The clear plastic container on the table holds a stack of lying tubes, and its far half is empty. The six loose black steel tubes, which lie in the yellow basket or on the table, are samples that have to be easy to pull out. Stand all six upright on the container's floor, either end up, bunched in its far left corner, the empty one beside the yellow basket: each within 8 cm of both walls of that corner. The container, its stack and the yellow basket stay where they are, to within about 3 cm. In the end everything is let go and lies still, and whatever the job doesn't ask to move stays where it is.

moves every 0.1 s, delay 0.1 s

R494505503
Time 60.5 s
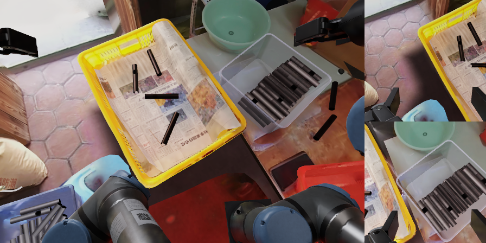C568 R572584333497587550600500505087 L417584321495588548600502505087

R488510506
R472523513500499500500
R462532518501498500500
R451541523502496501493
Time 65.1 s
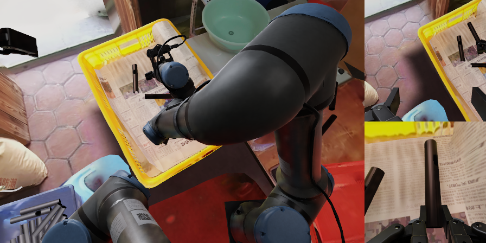C568 R479685386476576560593500538021 L417584321495588548600502505087

hold
R501492500
R501484500
R502462500499501502490
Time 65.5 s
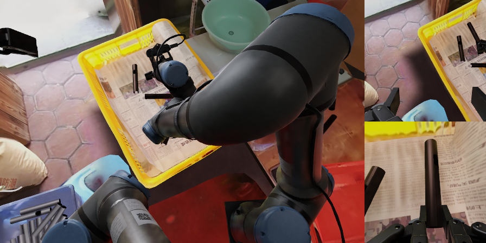C568 R479683386476577559592500538021 L417584321495588548600502505087

R504447500497502504490
R508433499489506510490
R510431498483508514490
R516431496476511518490
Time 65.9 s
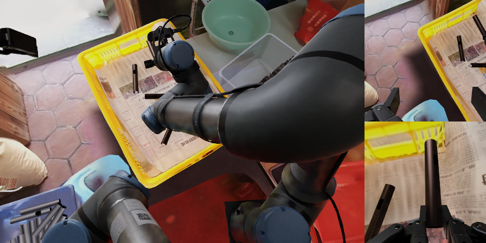C568 R481662386471581551594513532021 L417584321495588548600502505087

R520435495473512519490
R528439494470515518490
R532441493469515517490
R540446491468515514490
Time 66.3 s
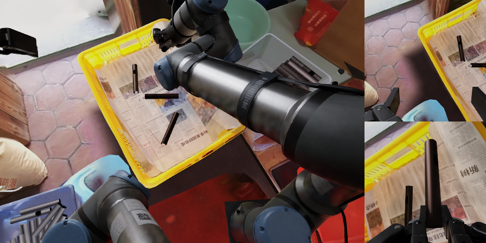C568 R490640383459587526591542505021 L417584321495588548600502505087

R545450491467515513490
R552458489466515509490
R555462489466515508490
R559471488465514505490
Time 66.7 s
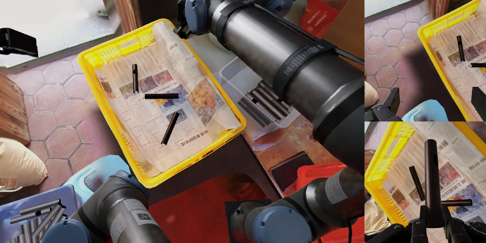C568 R508624379449586497582548468021 L417584321495588548600502505087

R560476488465514504490
R562482487465513500490
R563485487464512499490
R566490486466510497490
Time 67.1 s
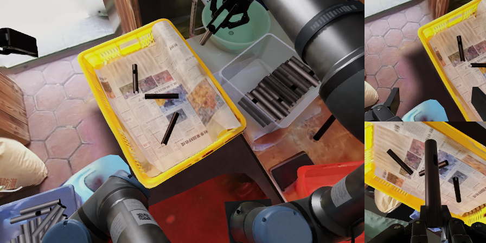C568 R530616374444577468573527437021 L417584321495588548600502505087

R568493487468509496490
R560515487477507496490
R550535488485504497490
R527553490494502499490
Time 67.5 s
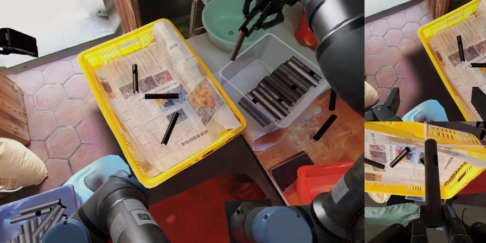C568 R552620369443566450567502426021 L417584321495588548600502505087

R510557494
R497555497
R495550498
R494542498
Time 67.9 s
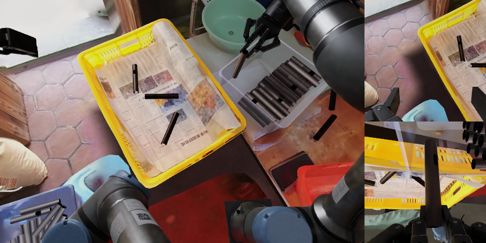C568 R554640367443565450566500425021 L417584321495588548600502505087

R495538498
R496529499
R497523499
R498514499
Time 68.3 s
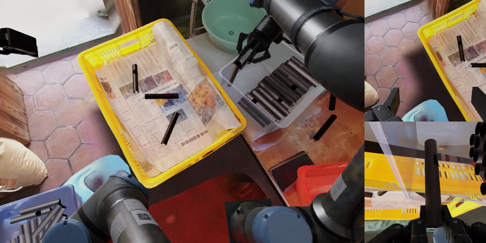C568 R553651367443565450566500425021 L417584321495588548600502505087

R499509499
R499504500
R499502500
hold
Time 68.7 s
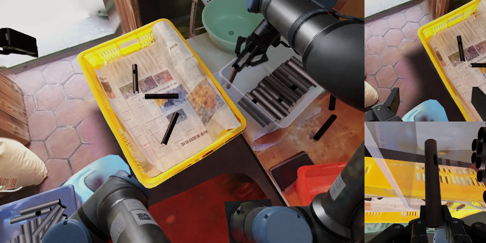C568 R552654366443565450566500425021 L417584321495588548600502505087

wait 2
R498502499
R496505498
R493506497
R492506497499500501490
R494503498
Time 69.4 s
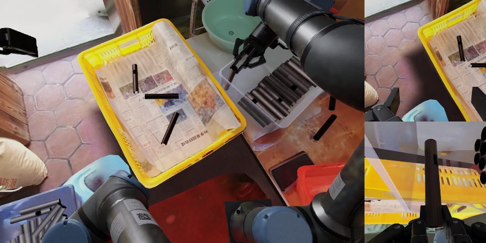C568 R550656365443565449566500425021 L417584321495588548600502505087

R496502499
R498502499
R499503499
hold
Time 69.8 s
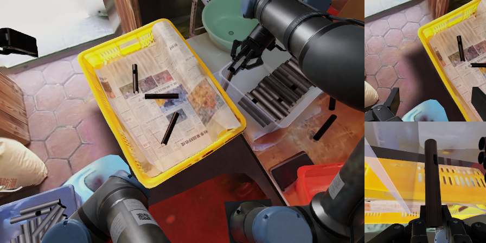C568 R549657365443564449566500425021 L417584321495588548600502505087

hold
hold
hold
R500500500500500500514
R501500499500500500506
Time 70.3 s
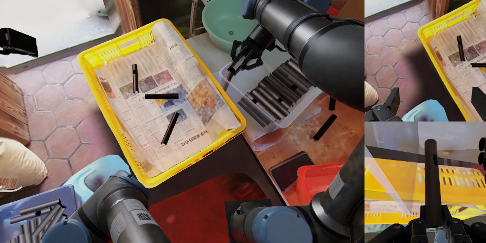C568 R549657365443564449566500425021 L417584321495588548600502505087

R501500499500500500506
hold
hold
hold
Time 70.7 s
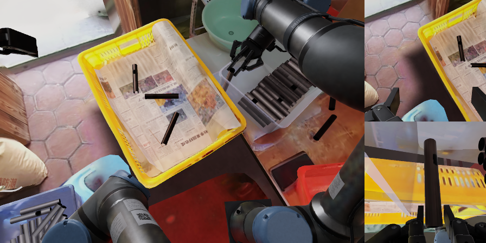C568 R549657365443564449566500425027 L417584321495588548600502505087

hold
R502492502
R504484504
R504464504
R503450502
R486455485508500498500
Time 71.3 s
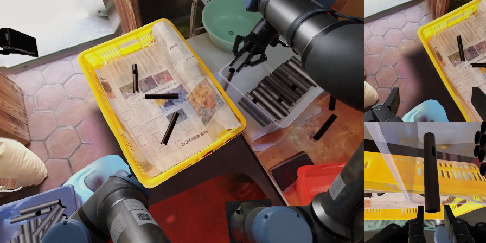C568 R550646366443564449566500425027 L417584321495588548600502505087

R471469468514500496500
R459491456522499494500
R459504458526498492500
R459513458529497491500
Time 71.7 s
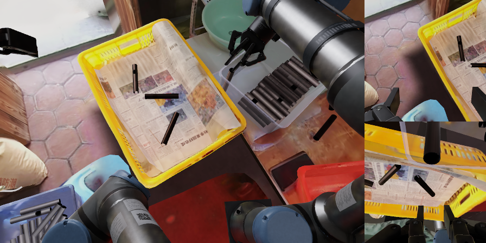C568 R539641353448578466568513428027 L417584321495588548600502505087

R460513458529497490500
R461512458528496489500
R460513458527496487500
R460512458527496486500
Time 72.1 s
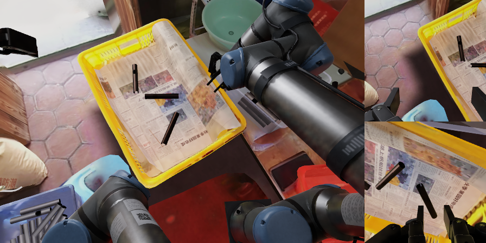C568 R524645337462592495574527439027 L417584321495588548600502505087

R460513459527496486500
R461512459526496485505
R461513459525496484505
R461515459524496483506
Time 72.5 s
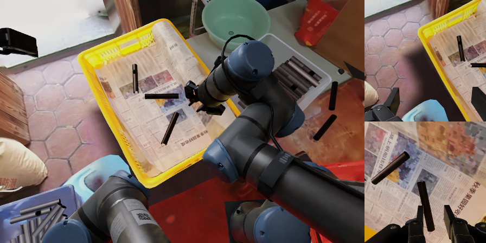C568 R510650322480595525583530452032 L417584321495588548600502505087

R461517459524495482500
R460522460520496483500
R460526460517497486500
R468532470509499491500
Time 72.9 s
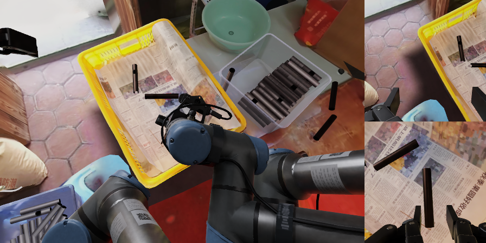C568 R495658308498587549590523464034 L417584321495588548600502505087

R477534479505499496500
R489527493
R494519497
R499508501
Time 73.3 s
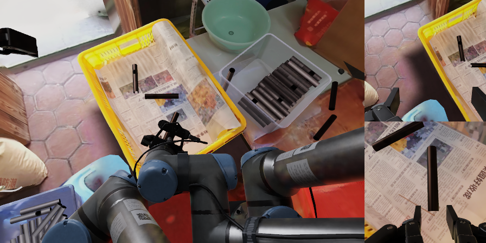C568 R489668303500585553592521466034 L417584321495588548600502505087

R500504500
hold
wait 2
R500507502
R500513504
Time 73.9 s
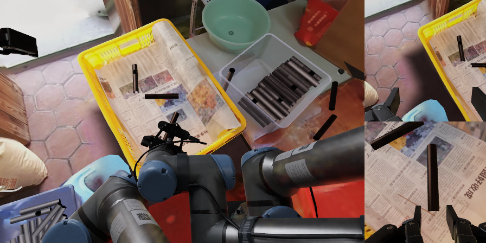C568 R489669303500585553592521466034 L417584321495588548600502505087

R500522508
R499526510
R500527510
R500525509
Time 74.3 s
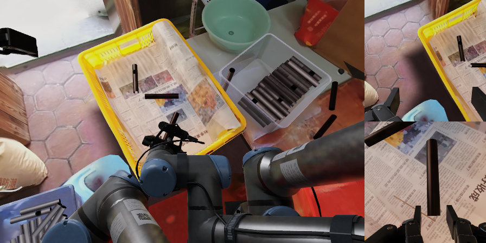C568 R489678306500585553592521466034 L417584321495588548600502505087

R501519507
R501516506
R501510504
R500506502
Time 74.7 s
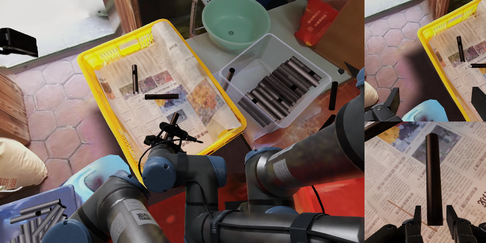C568 R489684308500585553592521466034 L417584321495588548600502505087

R500502501500501500466
R500501500500501500466
R500501500500501500468
R500501500500500500479
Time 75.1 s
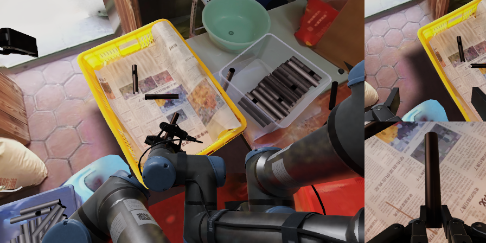C568 R489685309501585553591521465021 L417584321495588548600502505087

R500501500500500500479
R500501500500500500479
hold
R500492500
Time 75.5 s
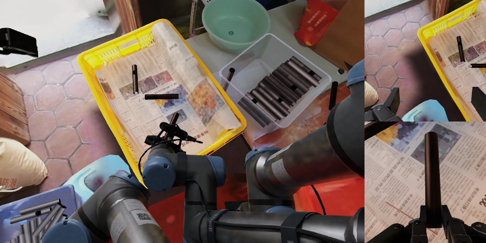C568 R489685309501585553591521465021 L417584321495588548600502505087

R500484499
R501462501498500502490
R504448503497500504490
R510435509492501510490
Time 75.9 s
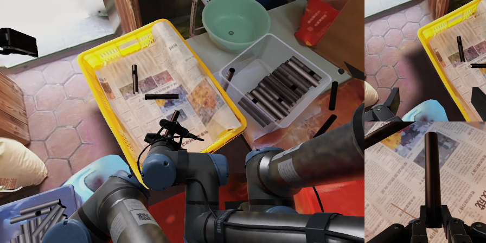C568 R490673309499586552591522465021 L417584321495588548600502505087

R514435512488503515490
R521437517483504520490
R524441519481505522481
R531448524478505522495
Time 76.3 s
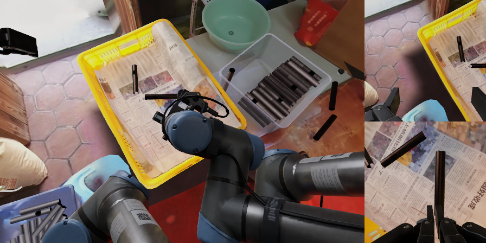C568 R497651314482592535583534455000 L417584321495588548600502505087

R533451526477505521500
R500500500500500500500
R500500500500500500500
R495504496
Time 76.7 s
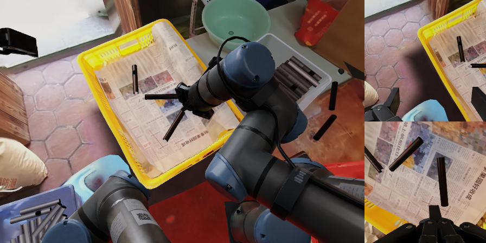C568 R500645316474593526579536450000 L417584321495588548600502505087

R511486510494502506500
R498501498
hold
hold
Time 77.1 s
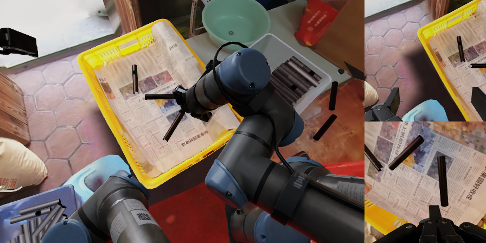C568 R503642319470593522576538447000 L417584321495588548600502505087

R500503505501495499500
R501507510501491498500
R502511514503474495514
R502512515504461493505
R502512514505448492510
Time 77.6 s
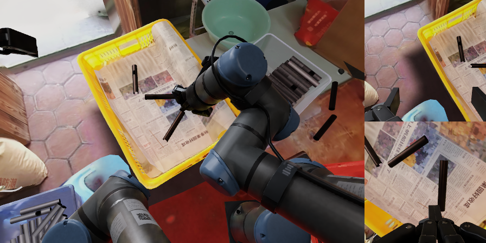C568 R503645323469594516590534472013 L417584321495588548600502505087

R503512513505445493500
R502512512506442496511
R502512513506442498505
R502512512506442500510
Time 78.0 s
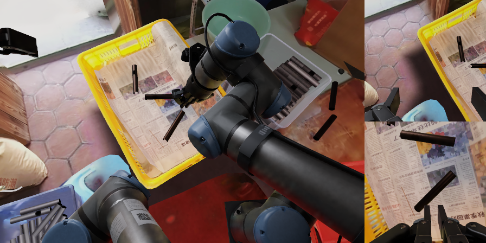C568 R504650328469595500587528542017 L417584321495588548600502505087

R502512512506442501505
R502512511505442505511
R502512511505442507506
R502513511505442509511
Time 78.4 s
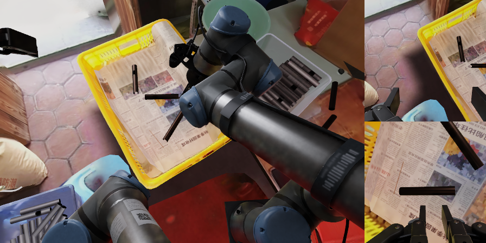C568 R505654332471594484533525591028 L417584321495588548600502505087

R502513511505443511505
R502514510504444513510
R502514509504444515505
R501515508504446517510
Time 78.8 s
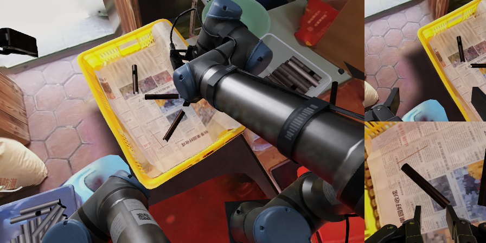C568 R505659335473591469460519590038 L417584321495588548600502505087

R501515509503447519505
R500520508502458517507
R500524508501468513500
R500523504500485507500
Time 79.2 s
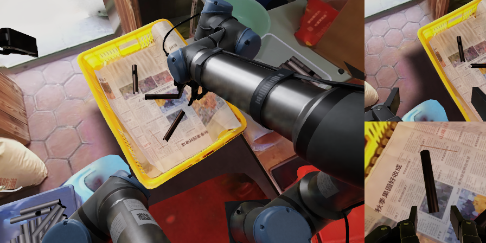C568 R506666338475587457415502553045 L417584321495588548600502505087

R499517502500494503500
R500509499
R500504499
hold
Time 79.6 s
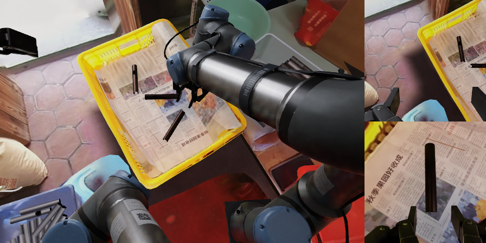C568 R506670339475586456413500549045 L417584321495588548600502505087

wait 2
R499507499
R498513497
R497522495
R496525493
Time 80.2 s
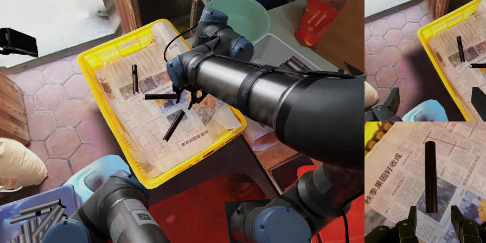C568 R505674338475586456413500549045 L417584321495588548600502505087

R496527493
R496524493
R497519494
R497515495
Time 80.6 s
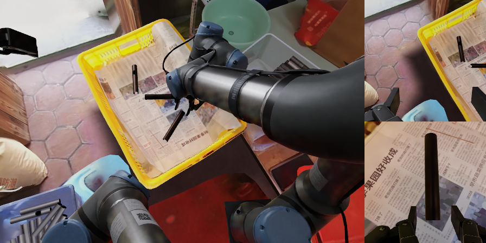C568 R504683335475586456413500549045 L417584321495588548600502505087

R498510497
R499507498
R500503499500500500460
R500501499500500500460
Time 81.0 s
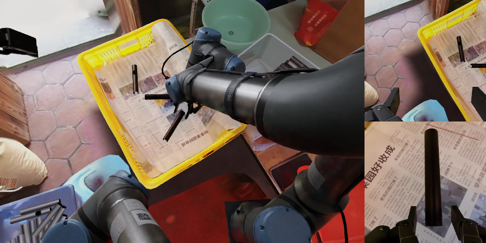C568 R503686334475586456413500549043 L417584321495588548600502505087

R500500500500500500460
R500500500500500500474
R500500500500500500479
R500500500500500500479
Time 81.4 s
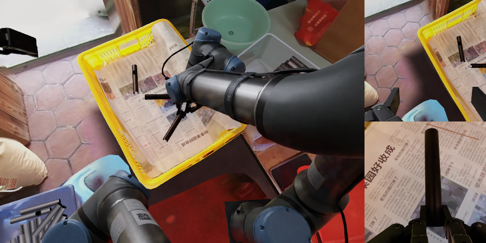C568 R503686334475586456413500549021 L417584321495588548600502505087

R500492500500500500479
R500483500
R501461501498506498490
R502446502496512496490
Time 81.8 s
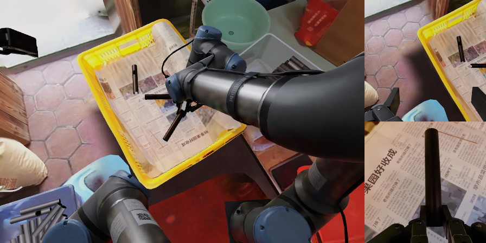C568 R503681334476586456413501550021 L417584321495588548600502505087

R504437504491528492490
R506438505487539488490
R509443506482548485490
R511447506479550484490
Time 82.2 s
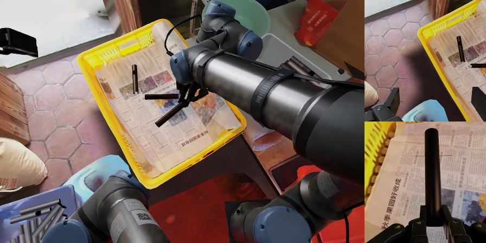C568 R505658335468583455444522580021 L417584321495588548600502505087

R514451508476551484490
R516452509475550483490
R520454511474548483490
R523456512473547483490
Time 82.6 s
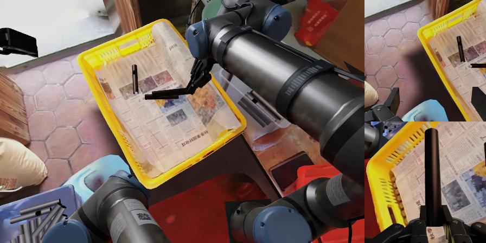C568 R511641338456577454508554583021 L417584321495588548600502505087

R527459514471546483490
R529461515469546483490
R533465517467545483490
R535469518466544483490
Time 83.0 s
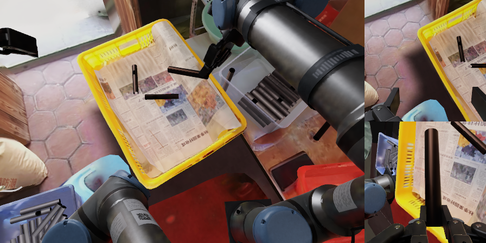C568 R521626344445570455560571536021 L417584321495588548600502505087

R538473519464542484490
R539476520463541484490
R541481521461540484490
R542483521460538483490
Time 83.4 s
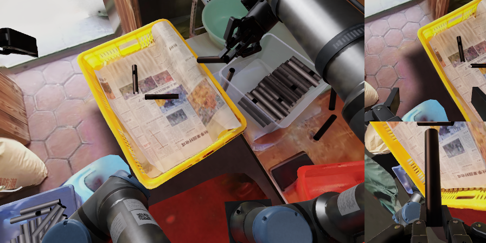C568 R535617351435561456575557467021 L417584321495588548600502505087

R546488522459534484490
R548490523459530484490
R548512523467519486490
R546531520474509488490
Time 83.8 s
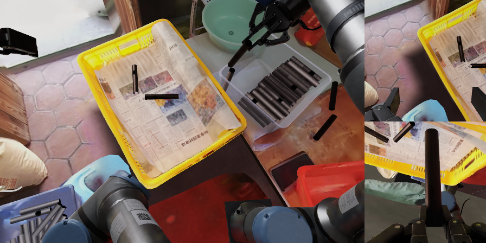C568 R552614359429552454560512421021 L417584321495588548600502505087

R529551510487497494490
R513557502495492498490
R499556496500490501490
R497552496500492500490
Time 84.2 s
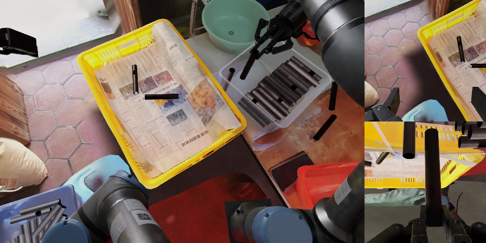C568 R559634361435550443566500425021 L417584321495588548600502505087

R496544496500495500490
R497540497500497500490
R497530498
R498523498
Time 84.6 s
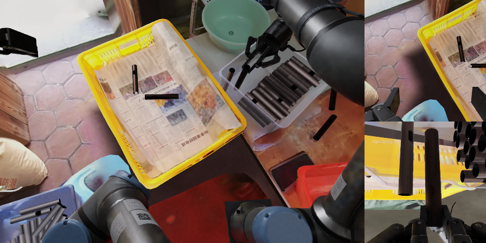C568 R558649360438550440569500428021 L417584321495588548600502505087

R498514498
R499509499
R500504500
R500502500
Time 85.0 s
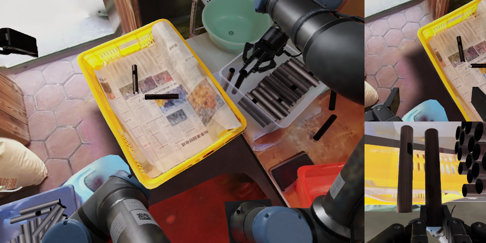C568 R558653359438550440569500428021 L417584321495588548600502505087

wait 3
R498503499
R496506498
R493508497
R492507497
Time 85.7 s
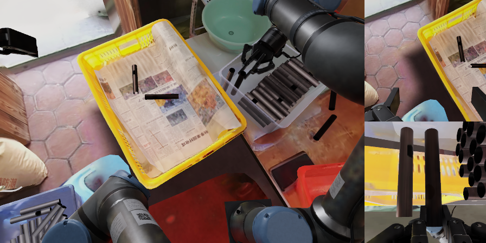C568 R557655359438550440569500428021 L417584321495588548600502505087

R494504498
R496502499
R497501499
R498502499
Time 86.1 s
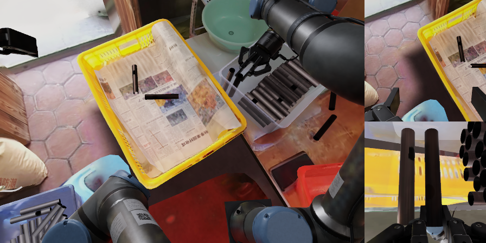C568 R555657358438550440569500428021 L417584321495588548600502505087

hold
hold
hold
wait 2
R501500500500500500514
